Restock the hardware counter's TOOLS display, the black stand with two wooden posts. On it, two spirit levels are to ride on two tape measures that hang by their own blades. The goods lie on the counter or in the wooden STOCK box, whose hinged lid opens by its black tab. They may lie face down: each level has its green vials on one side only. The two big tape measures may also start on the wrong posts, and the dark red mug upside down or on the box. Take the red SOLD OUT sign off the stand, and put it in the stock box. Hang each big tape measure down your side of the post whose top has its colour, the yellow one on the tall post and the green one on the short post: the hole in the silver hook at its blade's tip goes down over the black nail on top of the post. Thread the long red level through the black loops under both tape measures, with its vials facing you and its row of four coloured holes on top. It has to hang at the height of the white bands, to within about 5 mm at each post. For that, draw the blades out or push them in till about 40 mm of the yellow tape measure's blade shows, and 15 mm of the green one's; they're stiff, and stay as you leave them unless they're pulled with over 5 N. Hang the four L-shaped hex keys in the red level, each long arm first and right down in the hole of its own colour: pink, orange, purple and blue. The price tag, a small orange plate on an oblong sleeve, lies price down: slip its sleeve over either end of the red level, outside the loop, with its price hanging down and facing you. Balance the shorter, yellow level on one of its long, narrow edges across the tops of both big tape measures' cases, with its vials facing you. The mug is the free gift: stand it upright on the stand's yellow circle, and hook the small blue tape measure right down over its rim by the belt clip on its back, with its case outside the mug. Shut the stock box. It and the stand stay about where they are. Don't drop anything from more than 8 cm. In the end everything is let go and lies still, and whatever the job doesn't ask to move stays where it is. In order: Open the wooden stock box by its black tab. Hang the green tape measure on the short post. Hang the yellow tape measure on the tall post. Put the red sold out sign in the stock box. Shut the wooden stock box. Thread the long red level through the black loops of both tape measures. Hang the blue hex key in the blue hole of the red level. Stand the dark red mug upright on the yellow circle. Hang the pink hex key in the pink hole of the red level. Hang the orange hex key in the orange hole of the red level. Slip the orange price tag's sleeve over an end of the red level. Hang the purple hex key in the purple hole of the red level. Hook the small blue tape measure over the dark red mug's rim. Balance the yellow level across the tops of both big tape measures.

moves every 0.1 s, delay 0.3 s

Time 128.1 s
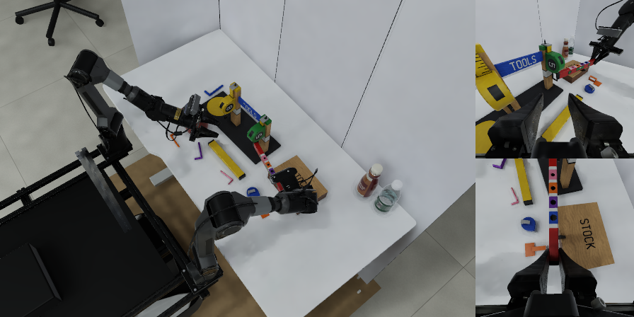C558 R538802401486585551591492540015 L482790455594533487485502401043

hold
hold
hold
hold
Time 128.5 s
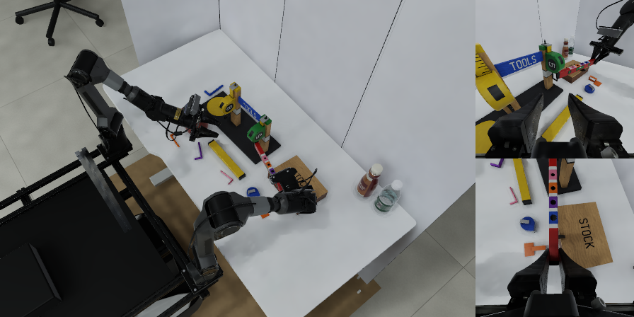C558 R538802401487585551592490539015 L482790455594533487485502401043

R500499502
R500499504
R499499506
R499499507
R498498509
R498498509
R498498512
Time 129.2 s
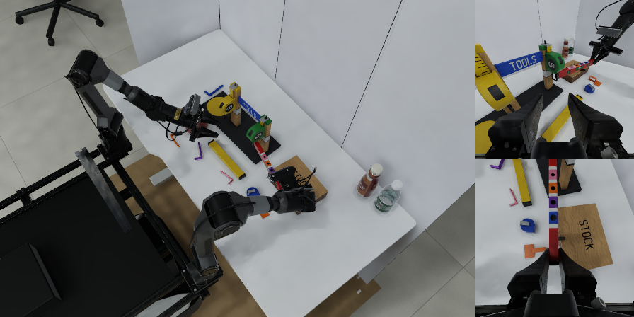C558 R538802402487585551592490539015 L482790455594533487485502401043

R499498514500498500490
R500498518500496500490
R501499521500494500490
R501501522500494501490
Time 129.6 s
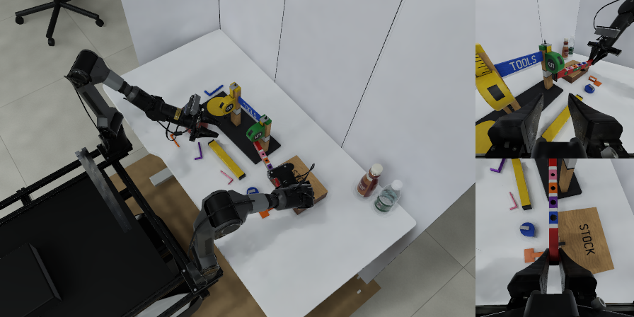C558 R536801407487585551591490540015 L482790455594533487485502401043

R501501522500493501490
R500501522500493501490
R499501522499493501490
R497501522499493501490
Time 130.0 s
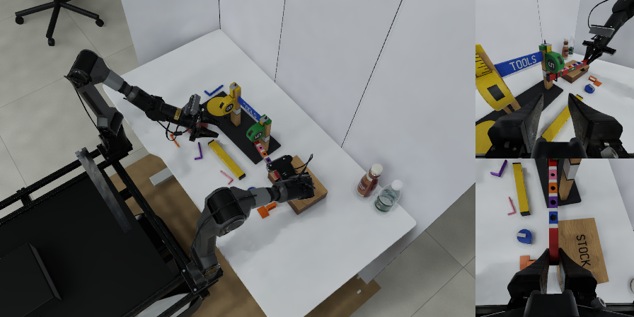C558 R537801413485585551589489545015 L482790455594533487485502401043

R497501522499493501490
R496501521499493501490
R496501520498493501490
R495501520498493501490
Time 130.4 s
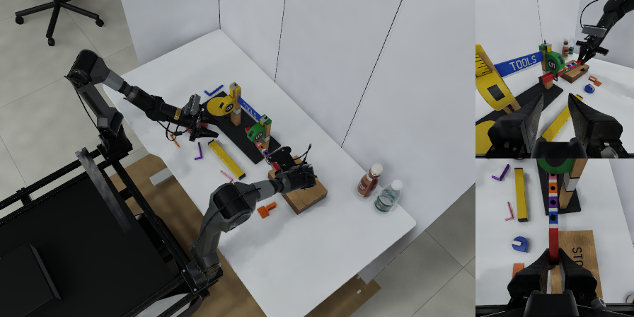C558 R536800422481584550585489551015 L482790455594533487485502401043

R494501520499493501490
R493501520499494501490
R492501519499494501490
R494501513499496501490
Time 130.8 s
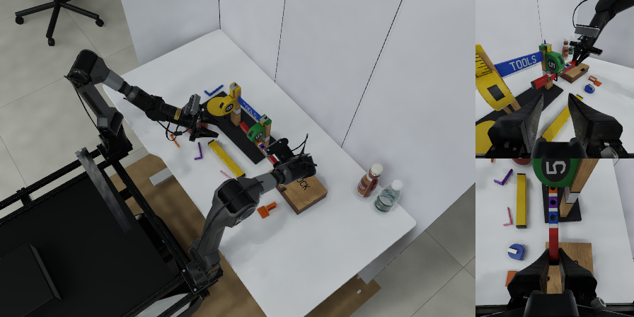C558 R534800429477585548581489557015 L482790455594533487485502401043

R495502510499497500490
R495502509
R496502509499498500490
R498502508
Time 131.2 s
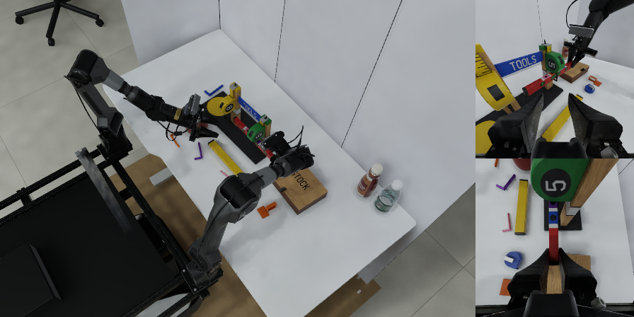C558 R531800434474584547578489561015 L482790455594533487485502401043

R498502507
R498502506
R498502507
R498502507
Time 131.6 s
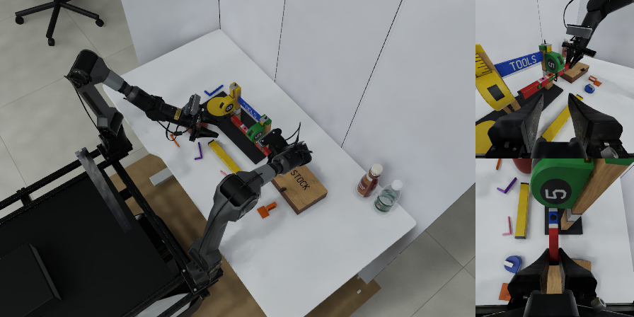C558 R529800437473584547578490562015 L482790455594533487485502401043

R499502505
R501502503
R503502502
R503502501
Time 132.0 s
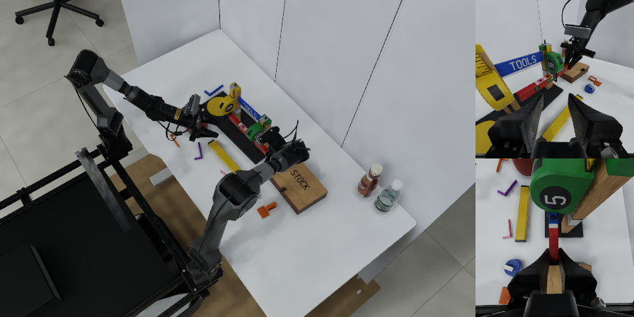C558 R527800439473584547578490562015 L482790455594533487485502401043

R503502501
R503502501
R503502501
R502501500
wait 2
